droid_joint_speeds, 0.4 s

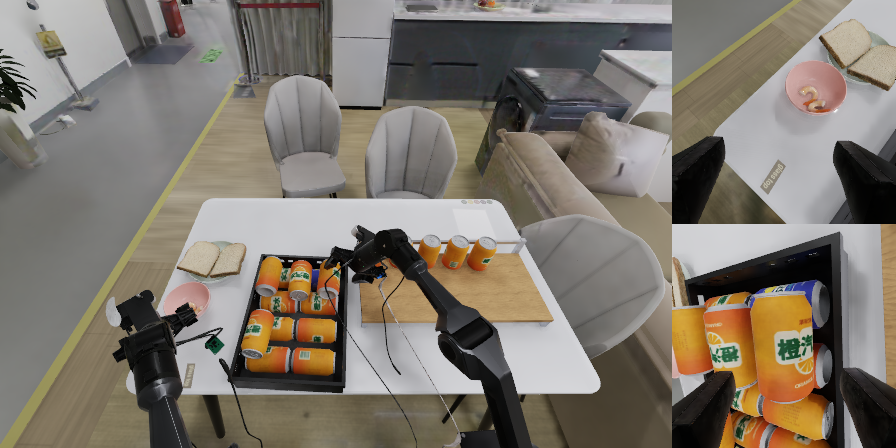R joints 32 132 -133 21 68 36, 453 57 161, 20 51 -84, -11 -84 -53, 77. L joints 35 62 -50 5 42 -10, 241 464 229, 50 43 -75, 65 -76 -1, 83. Camera -82 75 895, 70 0 -71, 1 -100 1

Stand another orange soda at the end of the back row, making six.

[0.03, 0.02, -0.02, -0.01, 0.00, -0.06, 0.08, 0.00, 0.00, 0.00, 0.00, 0.00, 0.00, 0.00]
